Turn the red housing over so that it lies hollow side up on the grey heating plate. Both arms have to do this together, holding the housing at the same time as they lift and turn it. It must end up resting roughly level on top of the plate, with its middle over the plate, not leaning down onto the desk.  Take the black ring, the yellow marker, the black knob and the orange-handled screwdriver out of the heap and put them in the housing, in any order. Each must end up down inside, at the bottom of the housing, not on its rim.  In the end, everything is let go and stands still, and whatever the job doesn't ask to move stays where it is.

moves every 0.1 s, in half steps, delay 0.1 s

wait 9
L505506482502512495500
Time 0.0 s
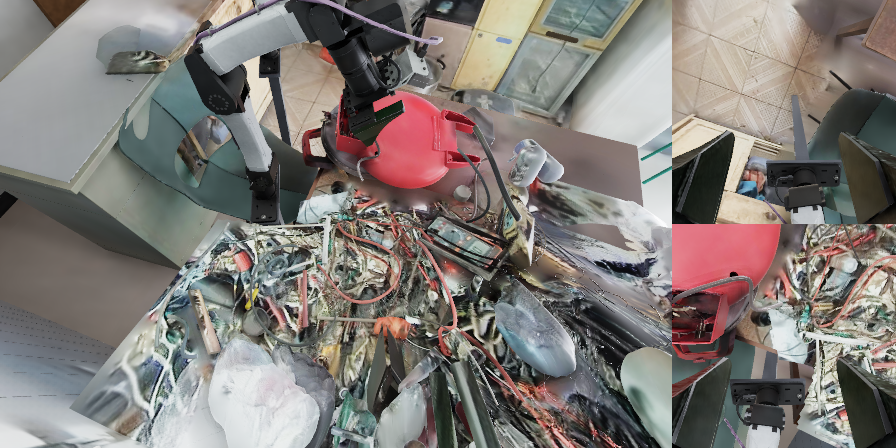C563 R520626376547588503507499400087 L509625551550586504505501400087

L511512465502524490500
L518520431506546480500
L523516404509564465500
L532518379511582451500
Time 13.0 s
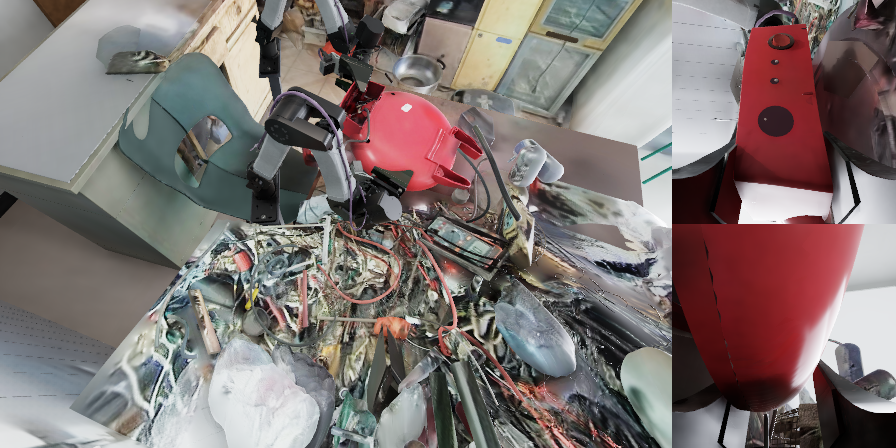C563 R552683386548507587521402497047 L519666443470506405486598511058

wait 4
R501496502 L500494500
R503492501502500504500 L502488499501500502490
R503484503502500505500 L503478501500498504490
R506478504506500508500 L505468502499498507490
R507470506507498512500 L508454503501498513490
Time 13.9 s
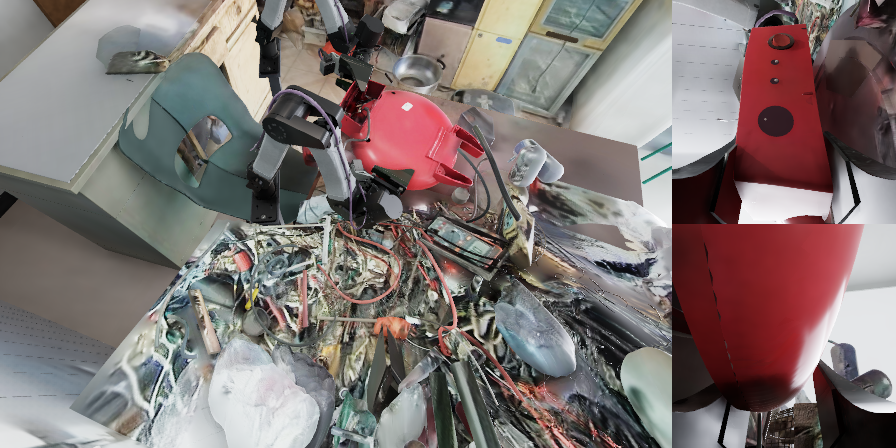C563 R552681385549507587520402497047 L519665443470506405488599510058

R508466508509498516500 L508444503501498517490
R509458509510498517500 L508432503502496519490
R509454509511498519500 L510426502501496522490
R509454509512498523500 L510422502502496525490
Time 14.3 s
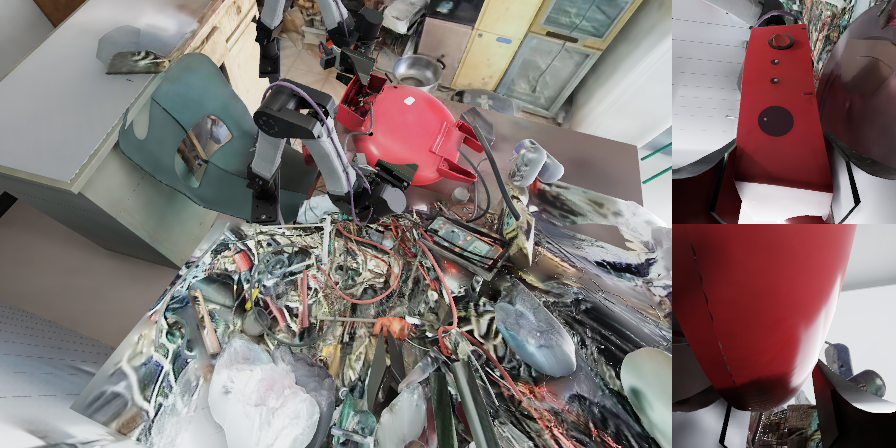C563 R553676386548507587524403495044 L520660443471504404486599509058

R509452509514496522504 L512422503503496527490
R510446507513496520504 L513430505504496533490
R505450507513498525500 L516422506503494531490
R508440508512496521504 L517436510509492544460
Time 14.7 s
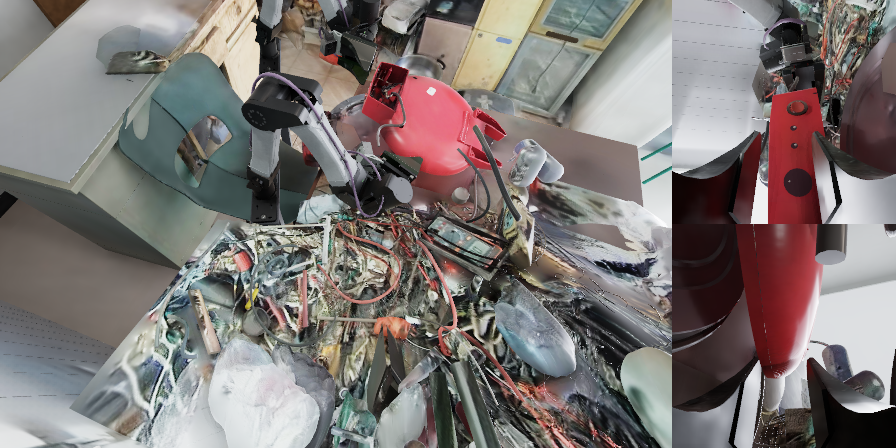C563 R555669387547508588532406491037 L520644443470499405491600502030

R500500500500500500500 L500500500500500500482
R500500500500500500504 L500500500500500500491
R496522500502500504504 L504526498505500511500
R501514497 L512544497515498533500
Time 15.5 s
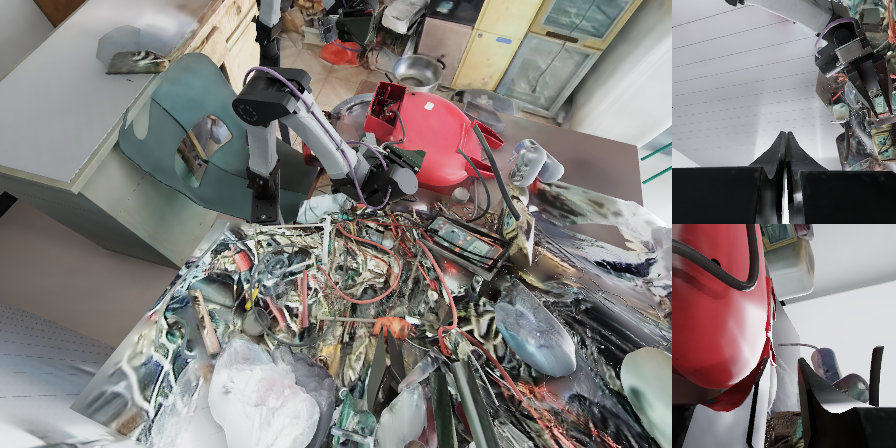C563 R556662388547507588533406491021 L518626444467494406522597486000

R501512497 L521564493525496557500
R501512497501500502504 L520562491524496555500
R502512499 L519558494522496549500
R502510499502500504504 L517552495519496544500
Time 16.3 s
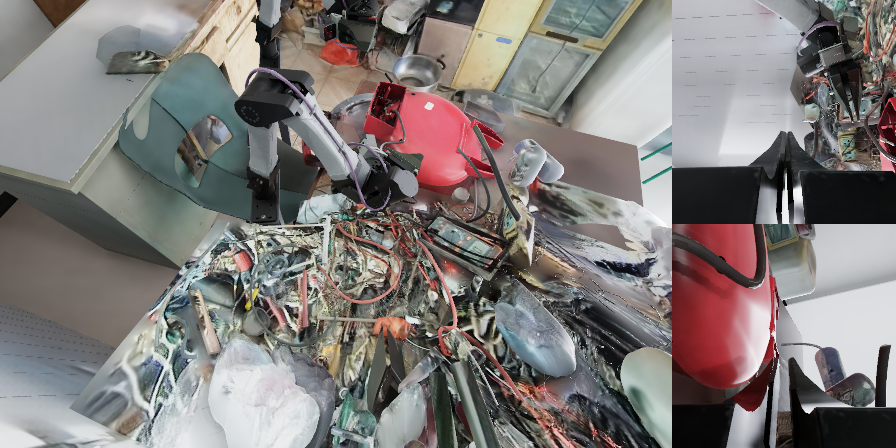C563 R556664388547508588533406490006 L520630444470495405503600494000

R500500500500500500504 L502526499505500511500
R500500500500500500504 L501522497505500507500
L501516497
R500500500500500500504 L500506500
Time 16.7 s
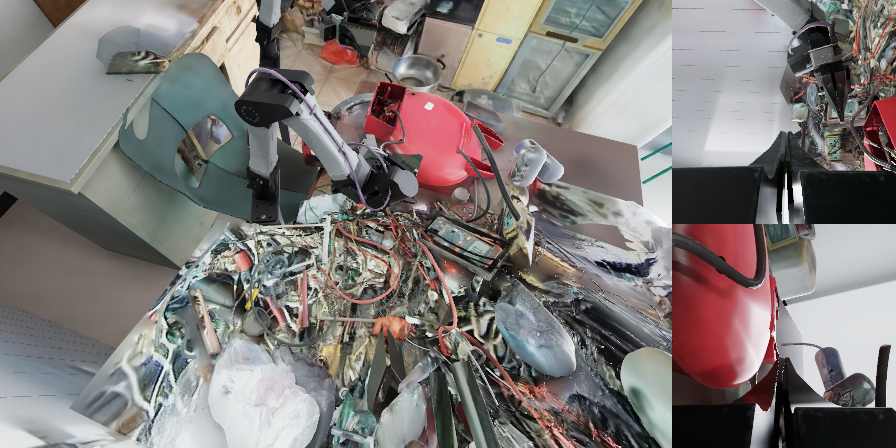C563 R556664388547508588533406490000 L520634444471497405496600498000

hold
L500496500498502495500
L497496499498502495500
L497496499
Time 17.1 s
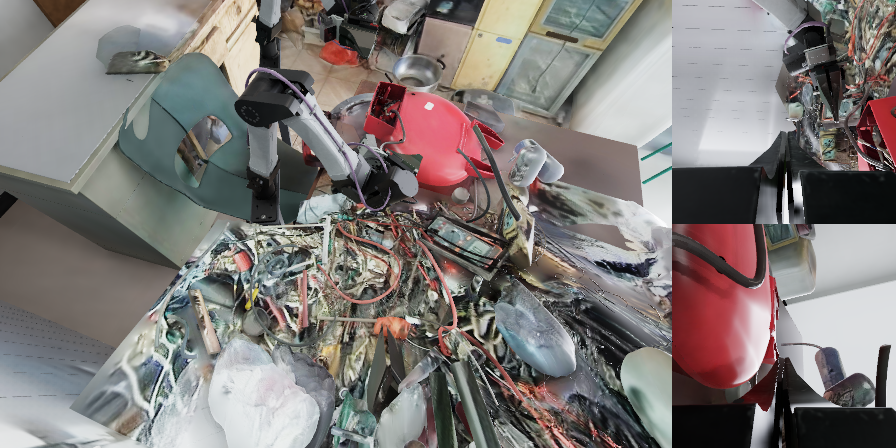C563 R556664388547508588533406490000 L520635444471497404496600498000

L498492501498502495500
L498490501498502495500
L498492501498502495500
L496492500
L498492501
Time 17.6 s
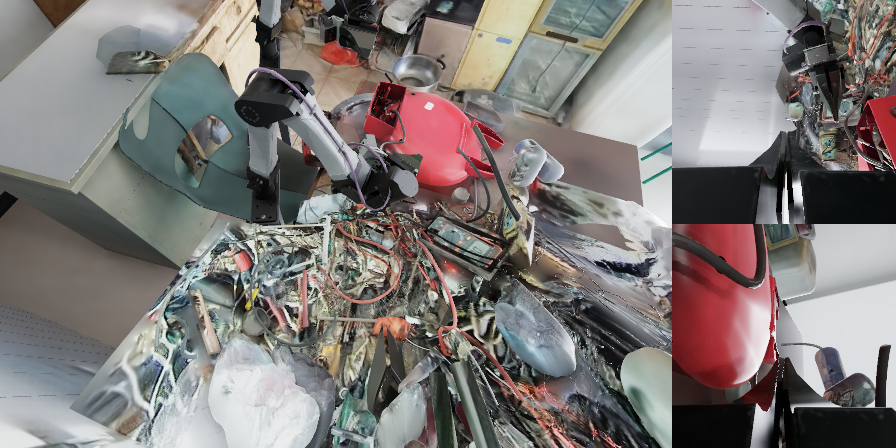C563 R556664388547508588533406490000 L520634444471497404497600498000

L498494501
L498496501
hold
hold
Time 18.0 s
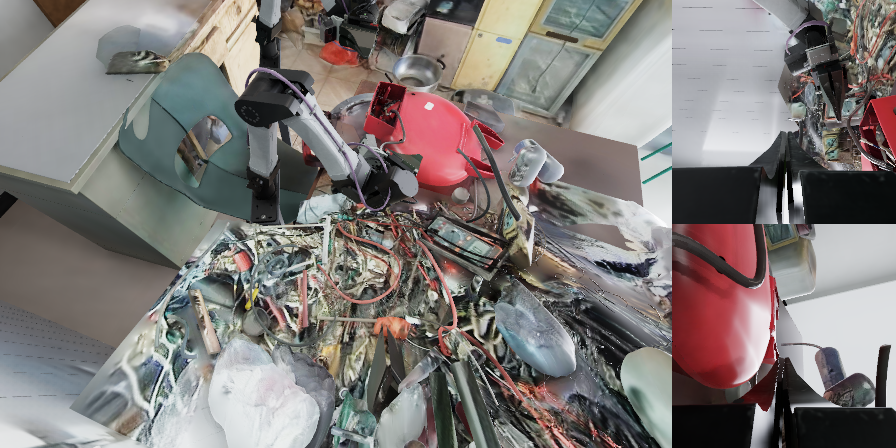C563 R556664388547508588533406490000 L520634444470497405498600497000

R505496482502504499540 L503506512501498502540
R511494465504508498540 L509516525502496505540
R530502439505512496540 L517536547505490511540
R543508415507514495533 L522554569510486517540
R563538420506508493528 L522568584511484526540
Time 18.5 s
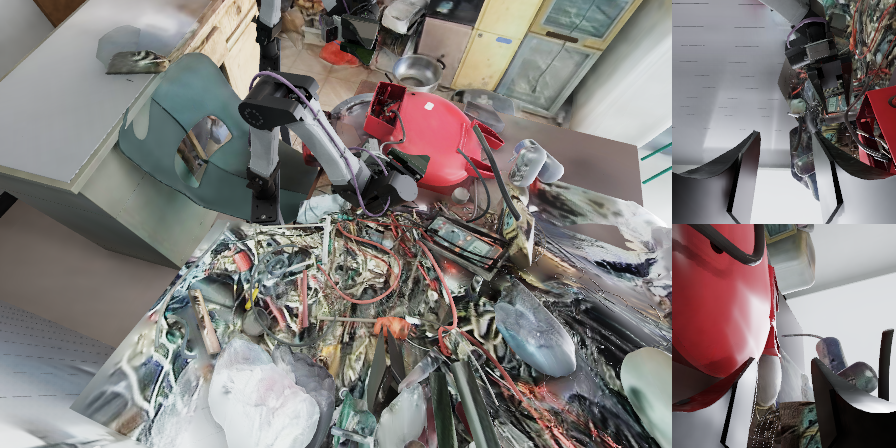C563 R558666383550507586534407487052 L522637447473497404497600498052

R575554436506502489513 L522566593511482526525
R561564471503498488500 L524570590510480526506
R544564496502496486500 L528570584509478525500
R524532509500496485500 L538578551508478523500
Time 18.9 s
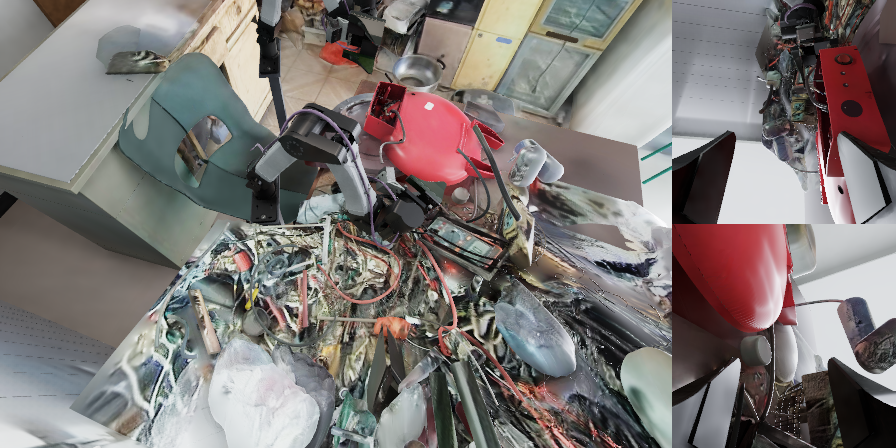C563 R569684373554503584537409480072 L529650463487500401483599502085

R518510512496498482500 L547590523508478523500
R510488513497498484500 L549592483509480520500
R509480509496498486500 L548578461508480514500
R506482504498500490500 L541538455504482505500
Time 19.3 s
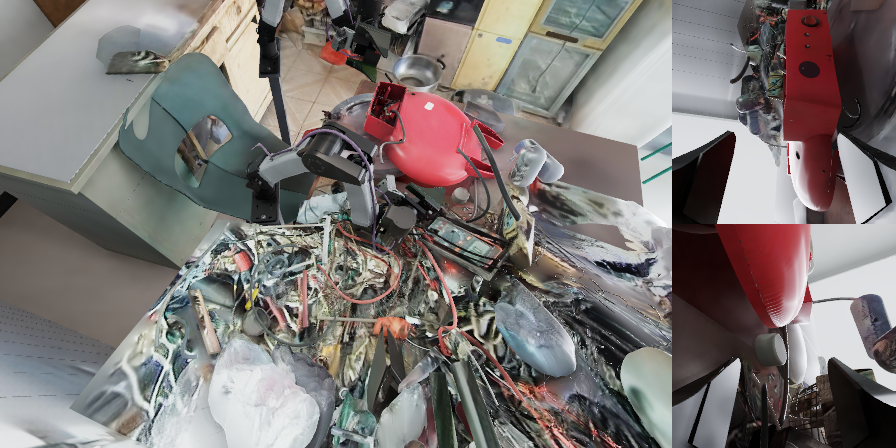C563 R570687374552501585532407481072 L536664465495503400473596504085

R505484502499500494500 L532512453502488499500
R505486502 L522500471502490499500
R503490503 L520496487500492500500
R501494502 L515496494500492500500
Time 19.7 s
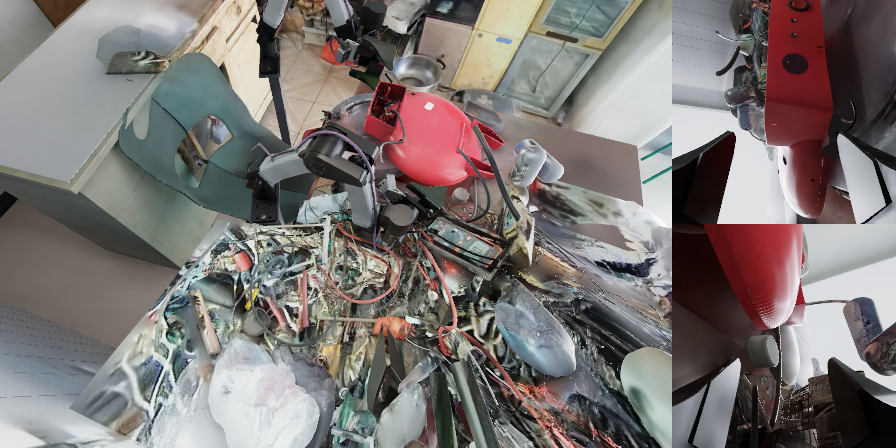C563 R571685374552500585530406481072 L538666460498504400473596504085

R501498502 L511496495
L508498494
L507498495
L504498494
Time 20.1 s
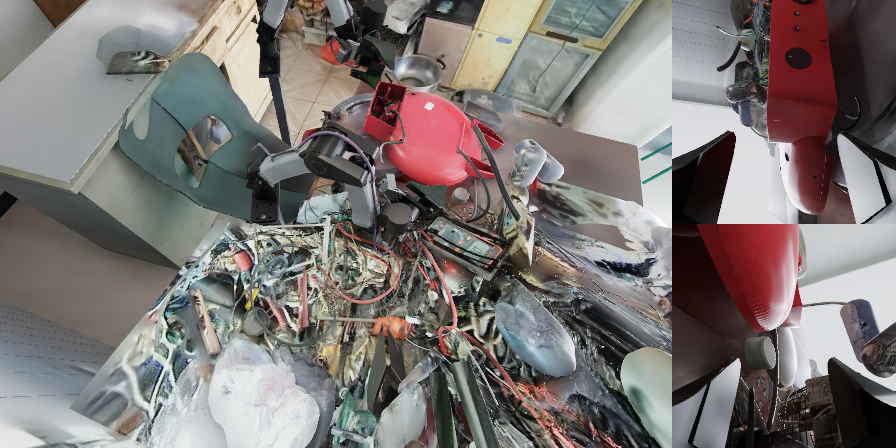C563 R571685375552499585530406481072 L539665460500504400474596504085

L502498495
L503498497
hold
hold
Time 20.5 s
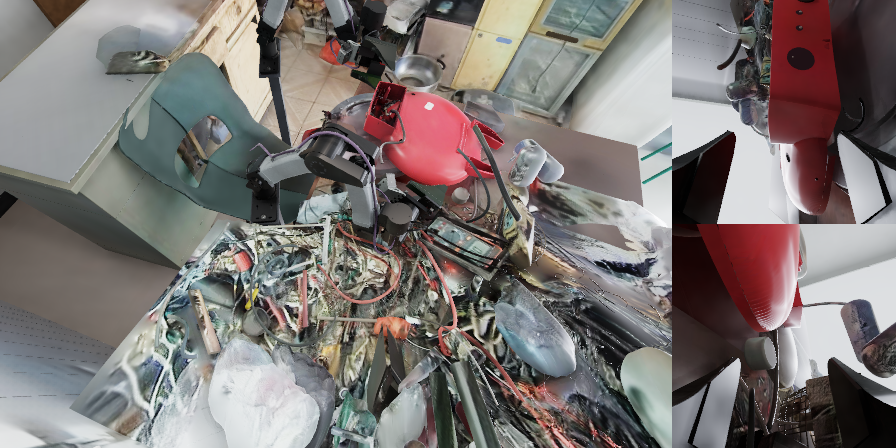C563 R571684375552499585529406481072 L540665459501504400473596504085

hold
hold
R504506509498498501500 L501508497500502500500
R506510519498496501500 L502516495502504499500
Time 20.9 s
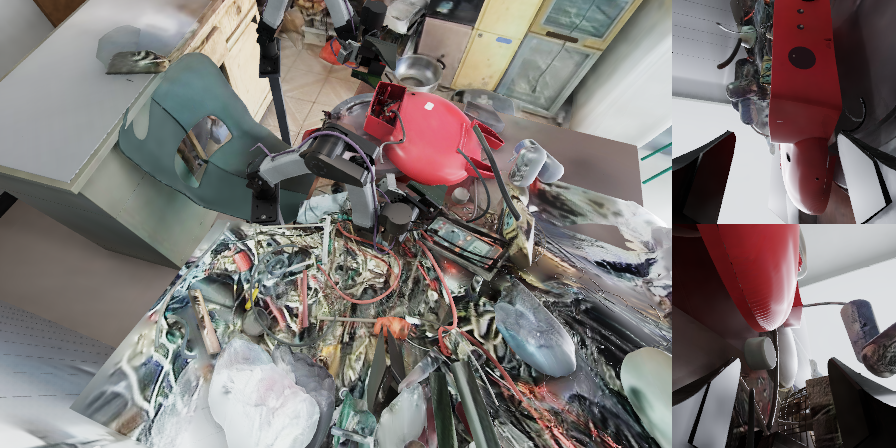C563 R571685375552499585529406481072 L540665459501504400473596504085

R511512530498492501500 L501516478502508499500
R514510537499490498500 L496512462501512497500
R519508544499488498500 L488508444500516496494
R521510552498486496500 L484510435500518496494
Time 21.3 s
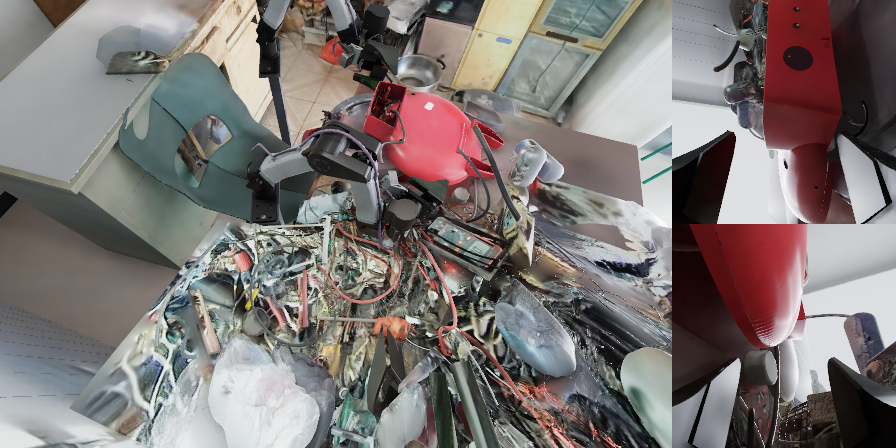C563 R573686381547500588529406484072 L541667454497504400474596504084

R521502556498486495500 L481512438500518496493
R521498558498486495500 L483508442498516495500
R515500544498488496500 L486506463498512496493
R511504530499492498500 L488504479498508496494
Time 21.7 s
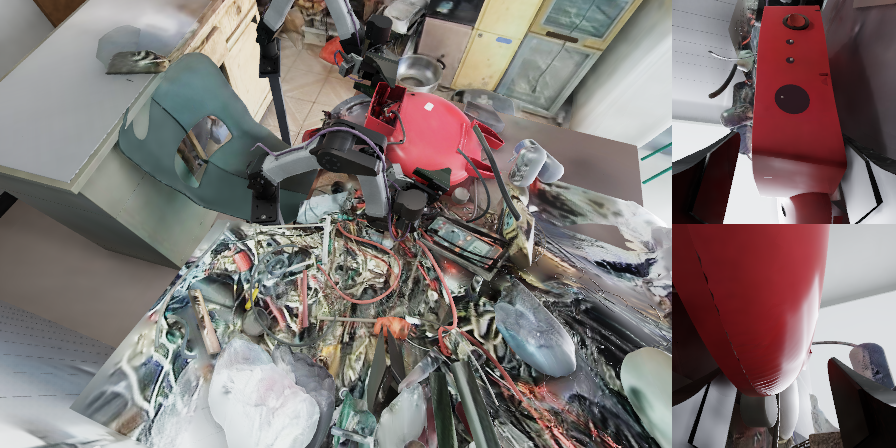C563 R576685389540499592527405487072 L539668445490503401476597505076

R505508511500498500494 L493498494501504497460
R501508502501500502494 L497498499501504497460
R500506500501500502489 L497496499500504496460
R500504500501500502489 L497496499498504496460
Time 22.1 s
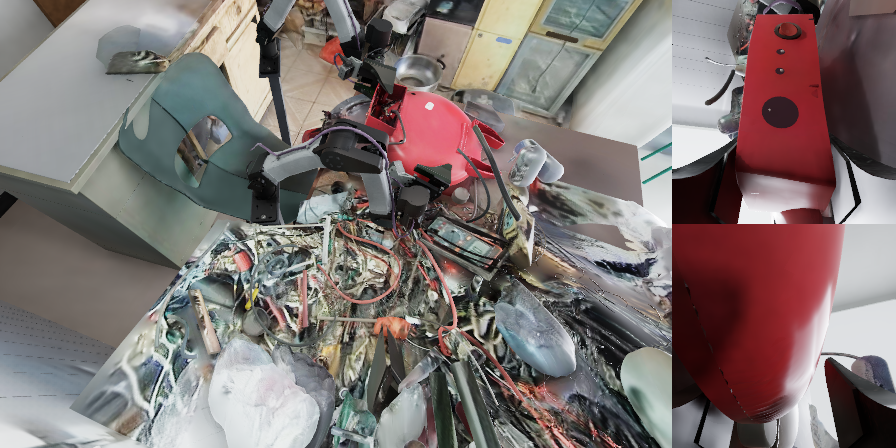C563 R577686392538499593527404488066 L538669443489503401476597506059

R500502500500500500490 L497496499498504496460
L497496499
L496496500
L496496500
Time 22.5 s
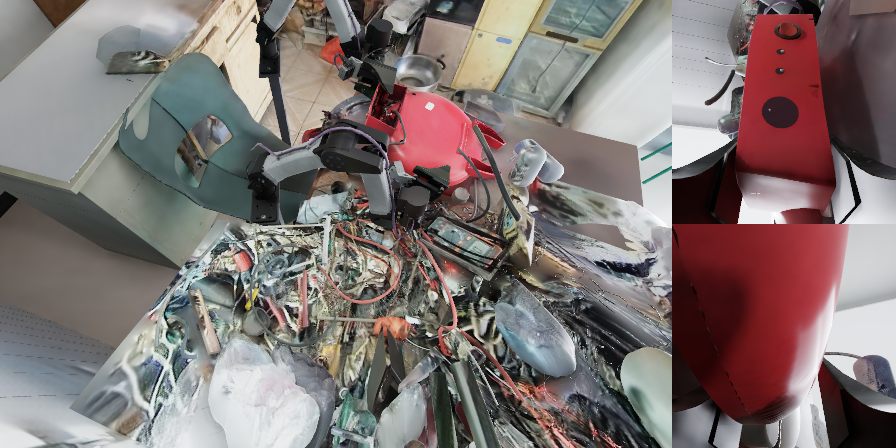C563 R577686392538499593527405488055 L538669443489503401476597506059

L496494500
L496494500
R500500500500500500494 L496496500
R500500500500500500494 L496496500
R500500500500500500489 L496496500
R500500500500500500489 L496496500
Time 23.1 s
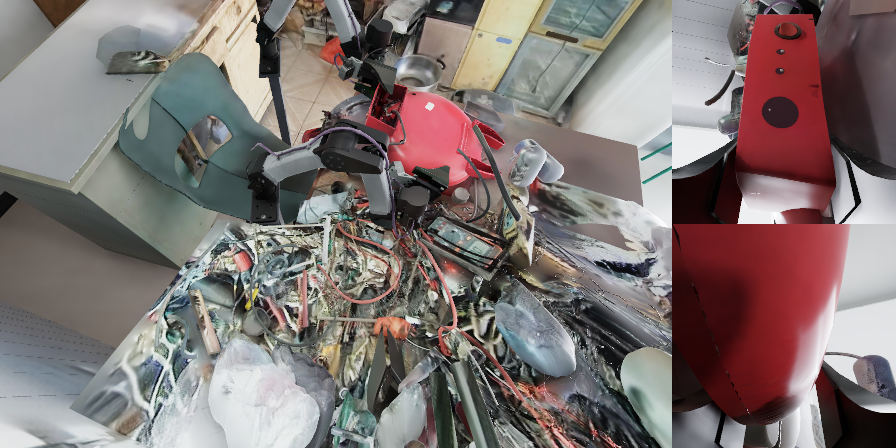C563 R577686392538499593526404488047 L538669443488503401476597506059

R500502500501500502489 L496496500
R498506501502500504489 L496496500
R498504501502500504494 L496496502
R497504499500500504494 L498496501
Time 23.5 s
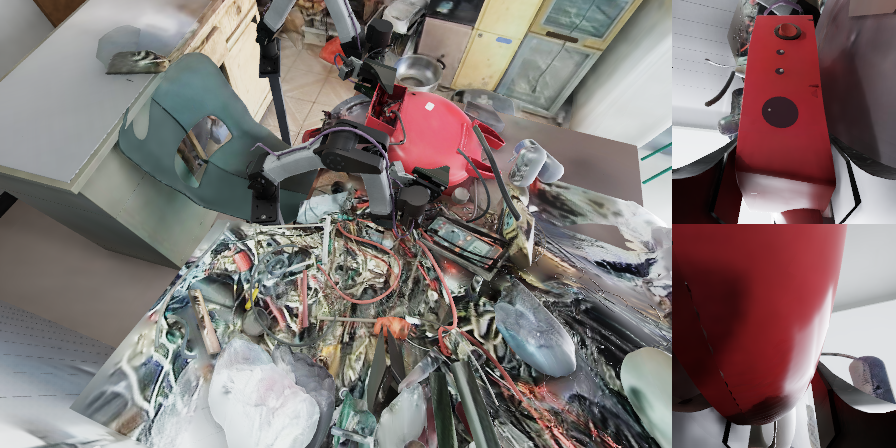C563 R578685392538499593525404489043 L538669443488503401476597506059

R497504499500500504494 L498496501
R498504501500500504504 L498496501
R498504501 L498496501
R497504499 L498496501
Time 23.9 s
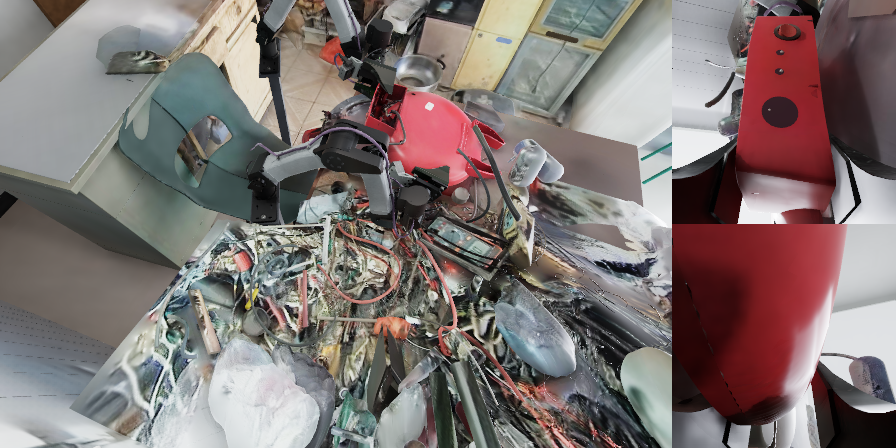C563 R578685392538499593525404489043 L538669443487503401476597506059

R497504499 L500496500
R497504499 L500494500
R497504499 L500494500
R497504499 L500494500
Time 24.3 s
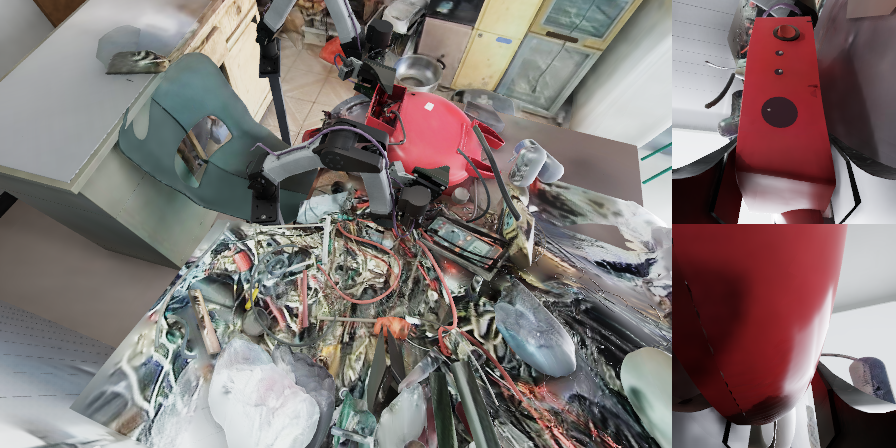C563 R578685392537499593525404489043 L538669443487503401476597506059

R497504499 L500494500
R497504499 L500494500
R497504499 L501494502
L500494500
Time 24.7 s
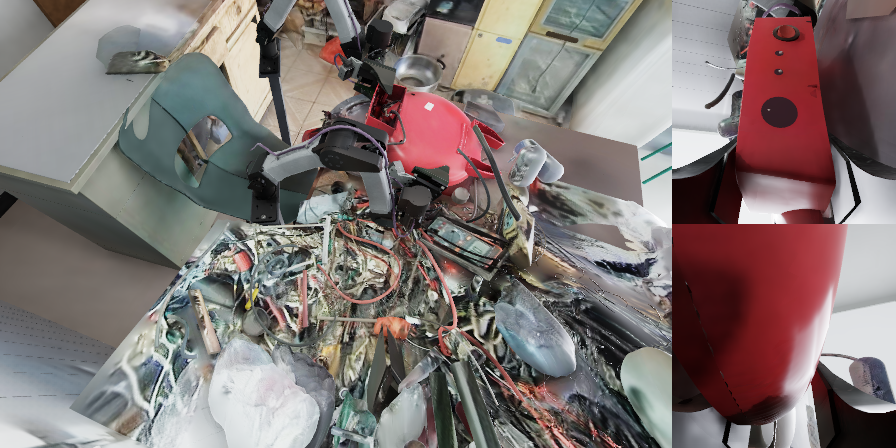C563 R577685392537500593525404489043 L538669443487503401476597506059

L502494499
R498500501 L503492501
R498498501502500505500 L501488502500498500490
R496492502502500505500 L501480502499498503490
R496486502503500507500 L501474502
R495478502504500509500 L500464504499498507490
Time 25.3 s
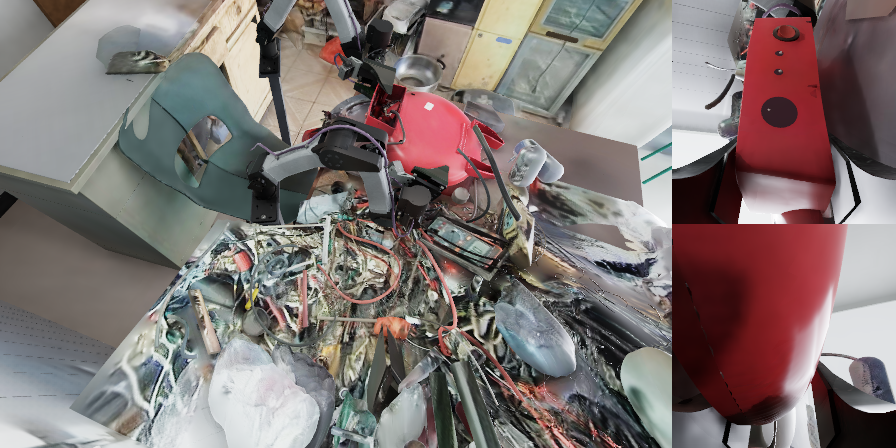C563 R577685392538500592525404489043 L538669443486503401476597506059

R495470502505500511500 L500454504497496508490
R495460502506500513500 L500444504496496511490
R497454503506500513500 L500438504496496511490
R497448503506500513500 L501434506496496511490
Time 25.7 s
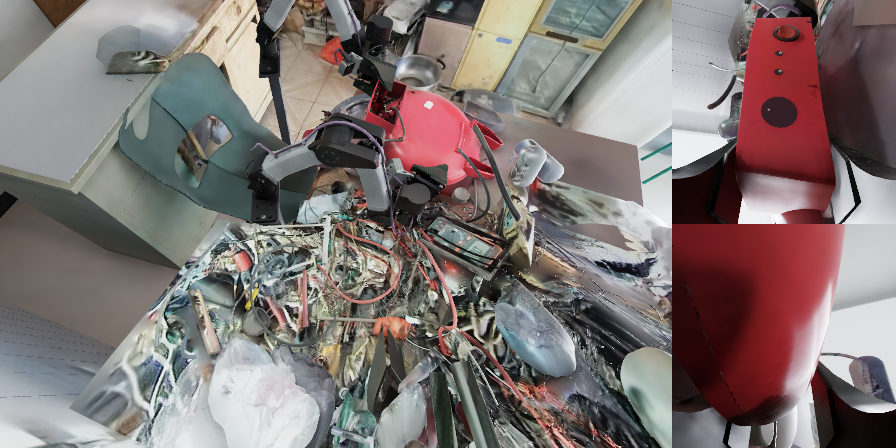C563 R576684392539500592529405488042 L537666444485502401473596506059

R497442503505502511500 L501432506496494511490
R498434505505502511500 L501426508495494509490
R500428504504502509500 L504422509494494507490
R502420505505502507500 L504420509492494506490
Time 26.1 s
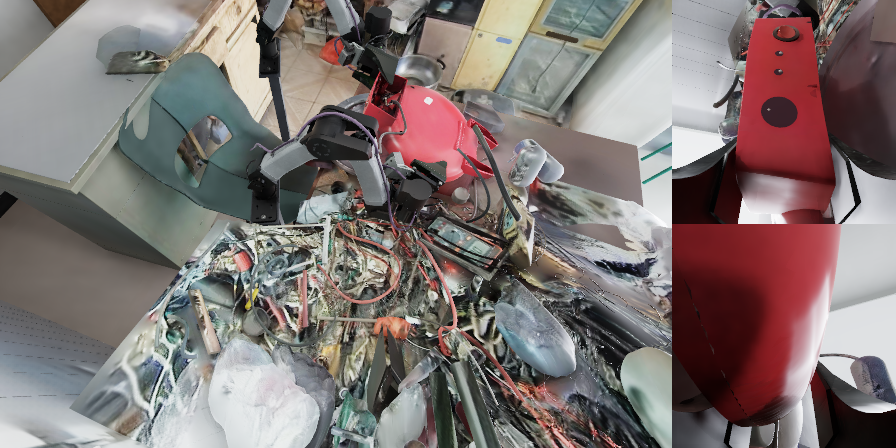C563 R574680393539501592536408486042 L537660444485500401465594505059

R506412504504502505500 L507416510492494506490
R509404505504504505500 L507410510491494504490
R509394505503506503500 L507404510490494502490
R509386505503506501500 L507398510490494502490
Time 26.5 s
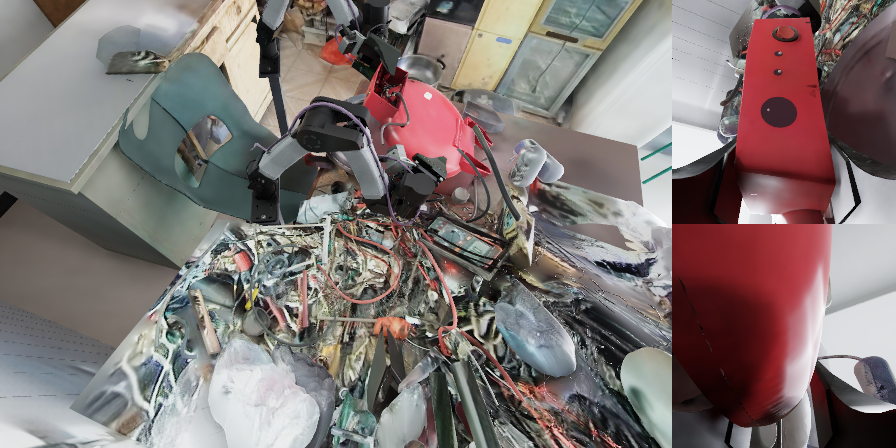C563 R572674394538502592546413483041 L536652445486497401457590503059

R509384505502506499500 L507396512490494502490
R510384507503508501504 L508396514489494505490
R510384509503508501500 L506396515489492505490
R511380510503508501500 L506394515487492506490
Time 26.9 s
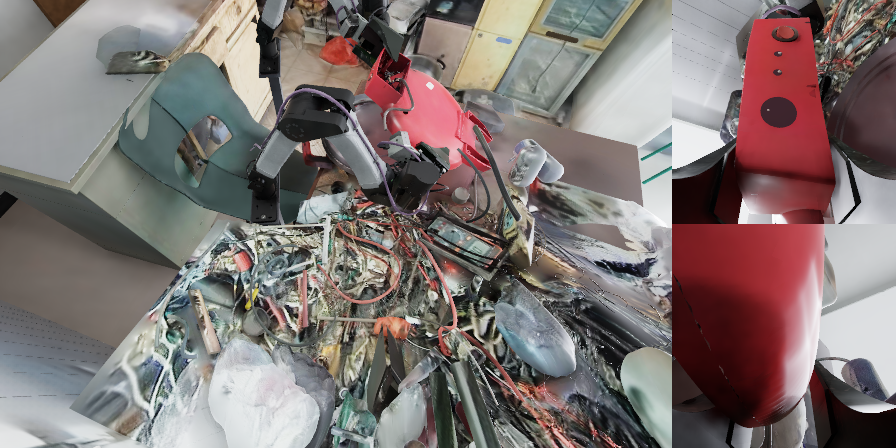C563 R571665394540503592552417480039 L537642447486493401451587501059

R511374510503506501500 L507390516487492506490
R513368510503506501500 L508386518485492506490
R514360511503506501504 L509382520485492506490
R512358512503508501500 L507378521484490509490
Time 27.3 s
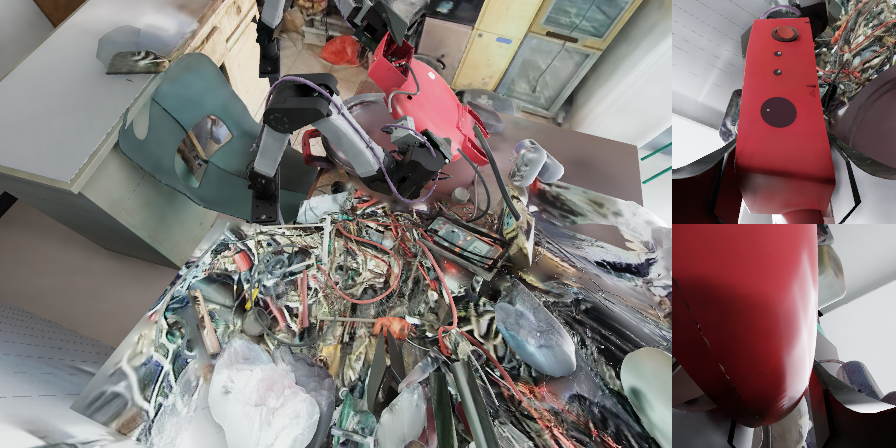C563 R570656396541504591559423477038 L538632449488490401444583498058

R507358512503508503500 L508376523483490512490
R504358514505508507500 L507374525483490516490
R501358513506510508500 L508374527482490519490
R498356516505510511500 L507372530482490523490
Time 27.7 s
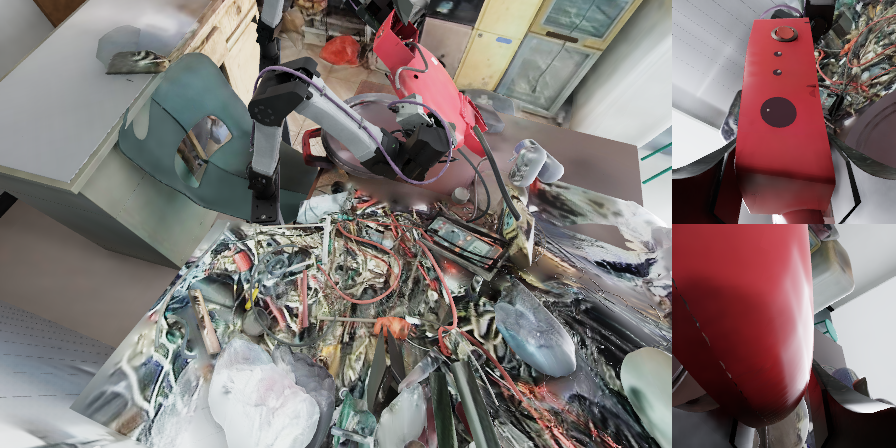C563 R569645398542506591567430474037 L539619452490485402435576495058

R495354518506510513500 L506372532481490526490
R488354518505510515504 L505370537479492531490
R482356519505508517500 L506372539479492536490
R476362519507508521500 L504378540478494540490
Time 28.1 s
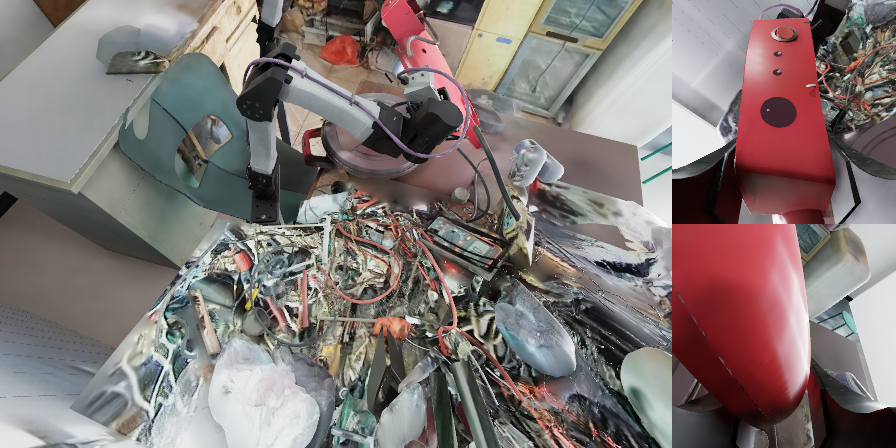C563 R568633401544510589575441470035 L540606456494479402425565490058

R471368519508508523500 L504384540478496545490
R466376522509506525500 L503394542480496548490
R461378521509506525504 L503400542479498551490
R459382520511504524500 L508410542480498553490
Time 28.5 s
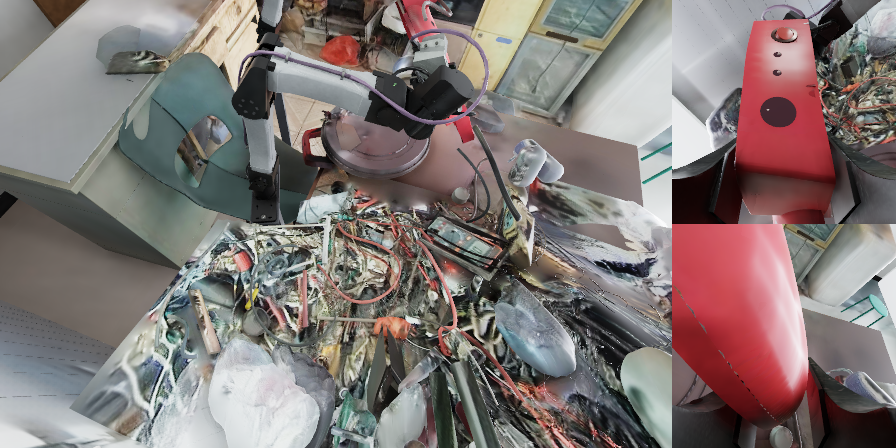C563 R565624404544517588585459466034 L542595460499472404413548487058

R455386522512502523500 L510418542479500555490
R453390523512502523500 L514432542480500559490
R454396520515502524500 L520446541480500564490
R461404520515502524500 L529462542479500566490
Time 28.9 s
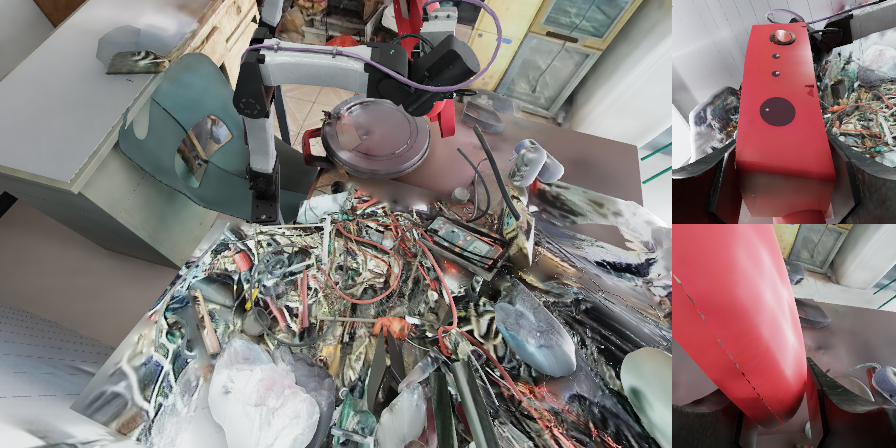C563 R559617408542523588590478462033 L543586465504466406405527486058

R465414520516502526500 L535476539481500570490
R471426519517500528504 L543492538480500574490
R478438520518500531500 L549506537481500576490
R485454520517502534500 L557524534479500581490
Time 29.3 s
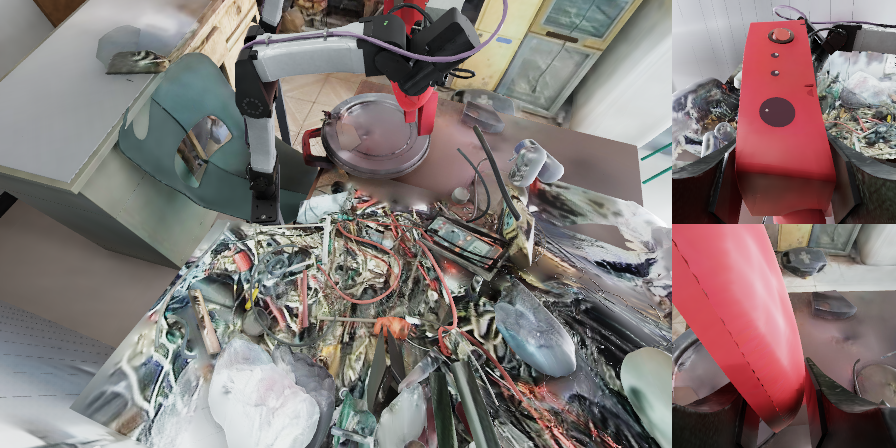C563 R555612410541528587591495459032 L544584469510463408401507487058

R488464518516504537500 L562542532480502583490
R494476516514508537500 L568566529480502588490
R499484513513510540500 L571586528479502590490
R506496513512510541500 L570606526480502592490
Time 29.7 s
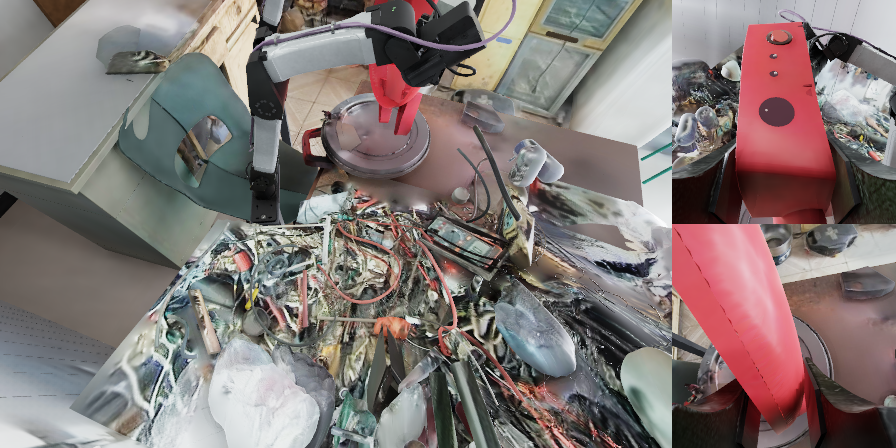C563 R552615412536536586588518456031 L549587472518462409403479489058

R512500512510510537500 L567616523479502590490
R516508512509510535504 L562626521478500589490
R521514513507510532500 L556630519479500586490
R527518512508510529500 L552634519479498581490
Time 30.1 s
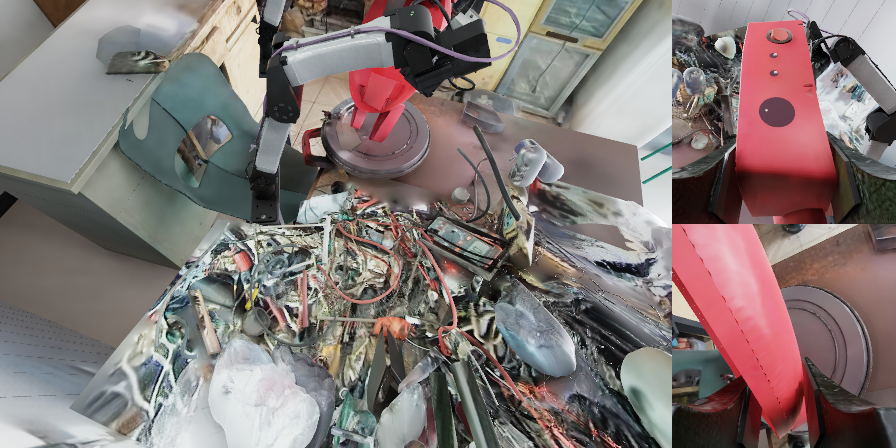C563 R551625413528549583575544450029 L556604475532465412417444492058

R532522514509508525500 L549634516479498577490
R539528513508508523500 L543636514480496572490
R541530514509506520500 L539636513480494568490
R543534514510506517500 L532636512481492565490
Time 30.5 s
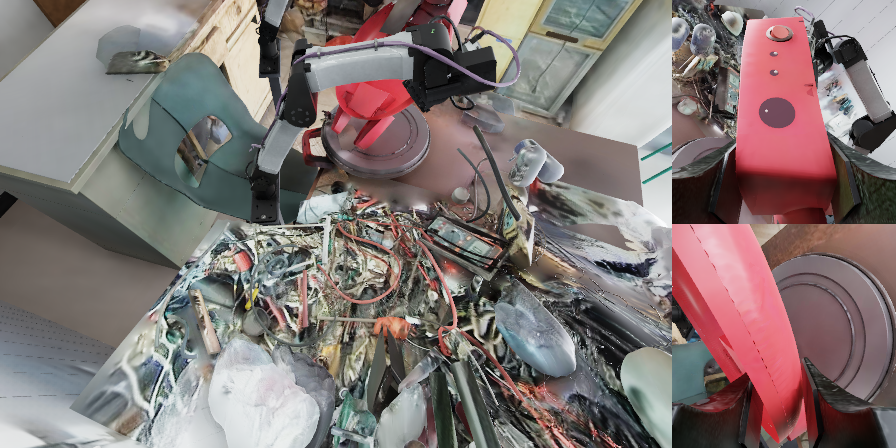C563 R552638414518557580561557445029 L561623477541471413436424495058

R544538515512504517500 L529636511482492563490
R546542515513504514504 L525634511483490560490
R549548516513504514500 L523636512484490557490
R547552517513504514500 L516638512486488557490
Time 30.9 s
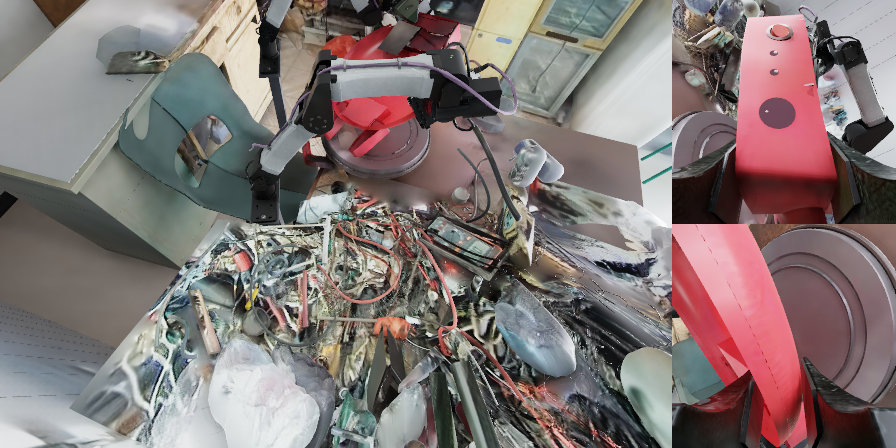C563 R554652414508561579550566444028 L563642478548478415454411497058

R545554517515504513500 L513636514485488555490
R545550517516504511500 L508630514486488552490
R539550518514504511500 L506626513487488550490
R536548517514504511504 L503616512488488542490
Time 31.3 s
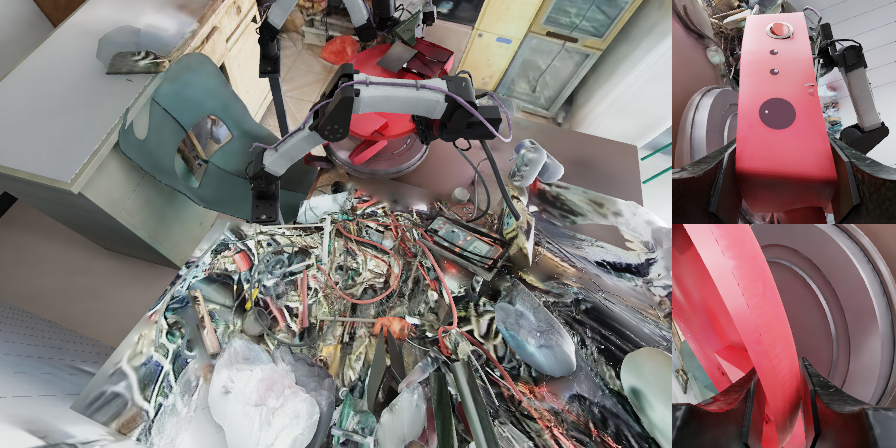C563 R557664414501562578542571443025 L563657478554485417470404498058

R531544517513504510500 L500608511490488537490
R531534515511504506500 L499592512492488532490
R529526516512504503504 L498578510493488525490
R528514514512506501500 L498562510495488518490
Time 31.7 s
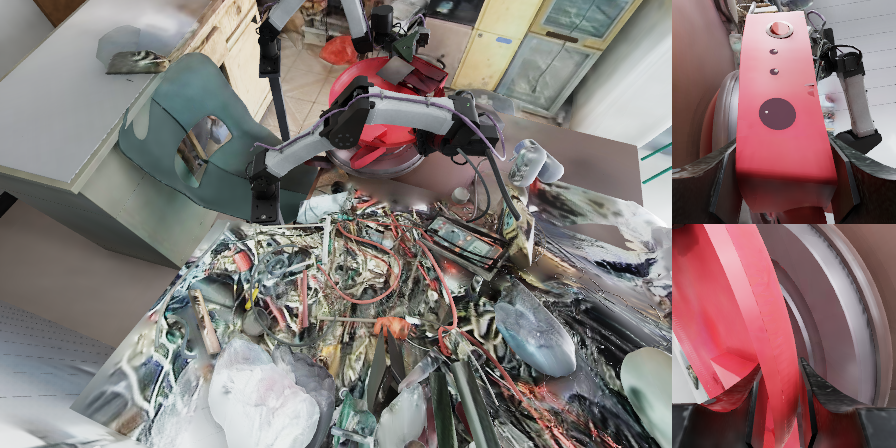C563 R558676415495561579534575443023 L563672479558493419489401501058

R528510514511506500500 L499554507498490514490
R528502514512506497500 L499544507498490510490
R526498515512506497500 L499540507499490507490
R528498514512506497500 L499538507499490507490
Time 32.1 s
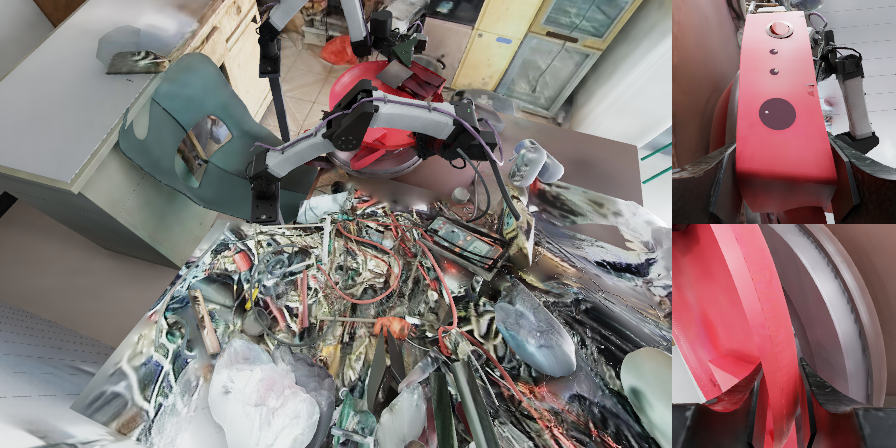C563 R558678415494561579533576444022 L563675480558494419492400502058

R528498514512506497500 L499538507499490507490
R527498512512506497500 L501536506499490507490
R527498512512506497500 L501536506499490507490
R526498515512506497500 L501536506501490506490
